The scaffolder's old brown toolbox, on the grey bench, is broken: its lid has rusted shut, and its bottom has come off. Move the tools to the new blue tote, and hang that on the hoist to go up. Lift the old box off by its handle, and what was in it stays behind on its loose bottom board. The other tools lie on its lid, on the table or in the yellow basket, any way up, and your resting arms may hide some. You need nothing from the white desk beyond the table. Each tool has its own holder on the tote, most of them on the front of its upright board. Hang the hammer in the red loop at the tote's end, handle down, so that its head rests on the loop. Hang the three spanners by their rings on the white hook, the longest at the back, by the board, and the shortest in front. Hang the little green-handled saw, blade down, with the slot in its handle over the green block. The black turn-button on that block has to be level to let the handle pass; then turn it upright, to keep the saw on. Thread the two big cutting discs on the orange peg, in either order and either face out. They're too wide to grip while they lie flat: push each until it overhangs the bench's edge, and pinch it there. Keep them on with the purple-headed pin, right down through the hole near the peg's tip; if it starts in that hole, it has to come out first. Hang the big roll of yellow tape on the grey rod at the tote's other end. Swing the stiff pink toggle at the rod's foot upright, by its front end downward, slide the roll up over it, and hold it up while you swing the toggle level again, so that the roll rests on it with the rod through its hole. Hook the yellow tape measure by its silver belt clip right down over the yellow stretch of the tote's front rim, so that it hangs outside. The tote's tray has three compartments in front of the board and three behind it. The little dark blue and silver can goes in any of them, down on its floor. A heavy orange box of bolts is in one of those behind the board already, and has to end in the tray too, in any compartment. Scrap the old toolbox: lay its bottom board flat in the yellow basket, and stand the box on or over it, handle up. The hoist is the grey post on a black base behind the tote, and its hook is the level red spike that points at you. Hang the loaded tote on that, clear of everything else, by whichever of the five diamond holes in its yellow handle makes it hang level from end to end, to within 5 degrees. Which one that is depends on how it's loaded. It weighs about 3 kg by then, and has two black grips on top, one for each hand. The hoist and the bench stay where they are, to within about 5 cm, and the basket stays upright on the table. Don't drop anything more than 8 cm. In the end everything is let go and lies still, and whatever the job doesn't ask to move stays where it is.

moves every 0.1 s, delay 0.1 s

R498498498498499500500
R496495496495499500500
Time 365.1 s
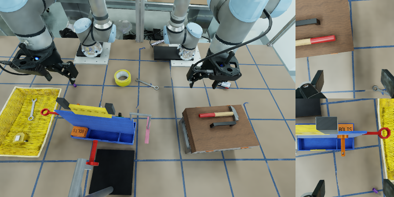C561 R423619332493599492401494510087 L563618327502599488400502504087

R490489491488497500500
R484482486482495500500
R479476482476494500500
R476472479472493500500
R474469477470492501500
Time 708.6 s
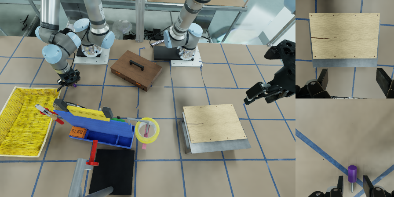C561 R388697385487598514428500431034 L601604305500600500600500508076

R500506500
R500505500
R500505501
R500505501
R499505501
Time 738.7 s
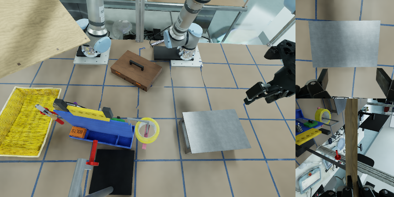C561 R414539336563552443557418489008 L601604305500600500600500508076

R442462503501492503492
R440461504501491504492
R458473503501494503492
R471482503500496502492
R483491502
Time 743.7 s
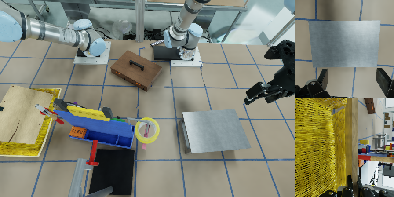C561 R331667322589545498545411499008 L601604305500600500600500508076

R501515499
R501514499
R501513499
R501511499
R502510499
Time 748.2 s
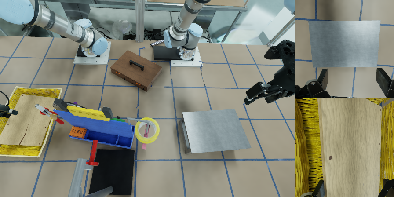C561 R333687322557582499582443498088 L601604305500600500600500508076

R498508501500500518500
R495500501499500513500
R493493501499500509500
R492482501499500505500
R491472501
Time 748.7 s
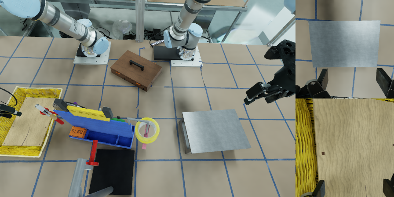C561 R333688322542591499590457498087 L601604305500600500600500508076

R490453501
R488436501
R489444501
R492458501
R495474501
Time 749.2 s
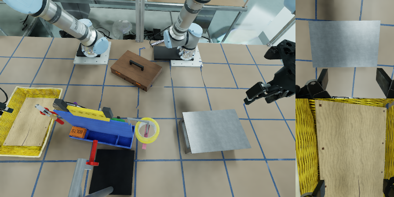C561 R331676322541591499591459498087 L601604305500600500600500508076

R496486502
R497492502
R498496502
R498498501
hold
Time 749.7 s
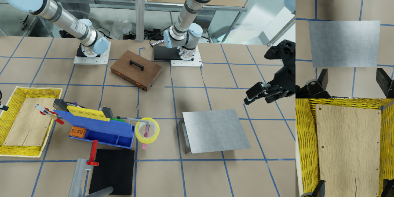C561 R330671322541591499591459498087 L601604305500600500600500508076

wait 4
R509498500500498501500
R536492500501493503500
R576483503501486506500
R621474511501478510500
R607477511500480509500
R634473525500475512500
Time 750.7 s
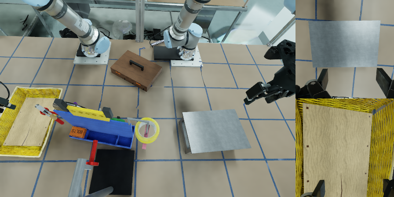C561 R344667322537593503593463507087 L601604305500600500600500508076

R602481522499481509500
R627479539499475512500
R597485533499481509500
R619484553498475511500
R590488544498481509500
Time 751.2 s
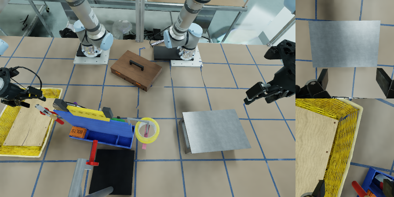C561 R379660330524596510592474529087 L601604305500600500600500508076

R606489563496476511500
R611492579495473512500
R589495567496478510500
R585498574495477510500
R571502571495480509500
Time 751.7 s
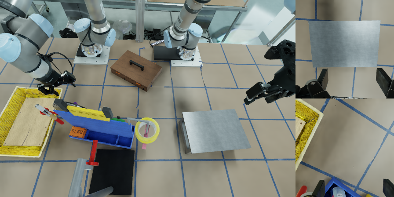C561 R410657348511599510584486552087 L601604305500600500600500508076

R556503560496483507500
R539503544497488505500
R523503528498493503500
R512502515499496502500
R506502508
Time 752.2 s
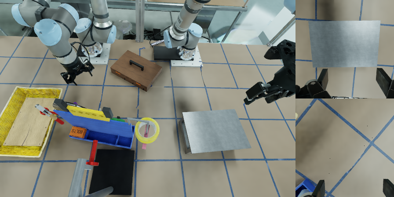C561 R425657363502600507576493565087 L601604305500600500600500508076

R503501504
R502501502
R502501502
R502501501
R502501501
R501501501
R501502501
R501502501
R501502501
R501502501
R501501501
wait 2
R507502502
R522505507500498500500
R546510515500496500500
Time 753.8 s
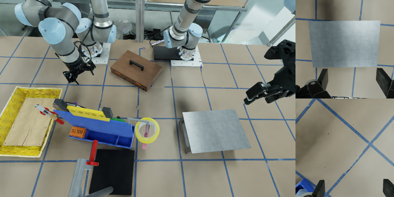C561 R427657364501600507575494566087 L601604305500600500600500508076

R572515527499493501500
R596520542498490501500
R614524559497487501500
R592519551498490501500
R596521565497489501500
